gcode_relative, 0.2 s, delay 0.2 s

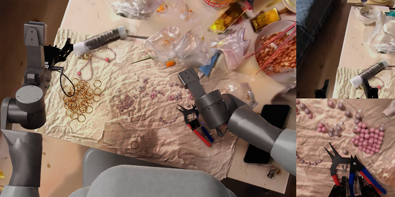R 257 -158 13, 0 1 -100, 39 -92 -1, 24. L 462 250 182, 79 -8 -61, -11 -99 -1, 70. Camera 102 3 1277, 18 0 -98, -2 -100 0

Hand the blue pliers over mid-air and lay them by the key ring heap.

T1 G91 G1 X0.1 Y1.6 Z1.8 A0.0 B0.0 C0.0 S23.0
